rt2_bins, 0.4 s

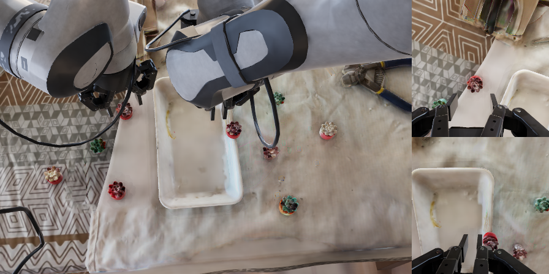R 403 -76 76, -12 2 -99, 2 -100 -2, 18. L 438 97 63, 0 0 -100, 35 -94 0, 54. Camera 17 -6 849, 40 -5 -92, -8 -100 2

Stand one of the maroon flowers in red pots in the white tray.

0 118 113 141 127 111 129 99 128 128 128 128 128 128 100
